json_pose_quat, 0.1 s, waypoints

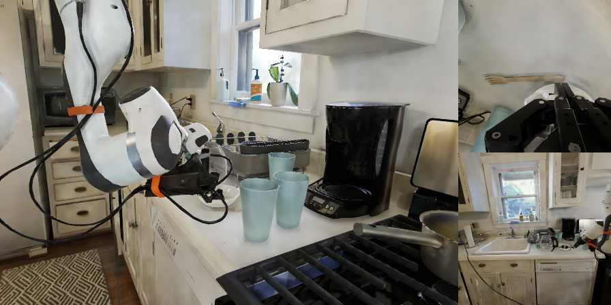R 538 -52 52, 61 -11 -79, -14 96 -23, 4. Camera -78 -447 337, 86 47 -21, 48 -88 3
{"arm": {"position": [0.538, -0.052, 0.052], "rotation": [0.313, -0.104, 0.940, -0.090], "gripper": 0.004}}

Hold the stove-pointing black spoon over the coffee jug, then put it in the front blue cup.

{"arm": {"position": [0.537, -0.052, 0.052], "rotation": [0.313, -0.099, 0.941, -0.085], "gripper": 0.000}}
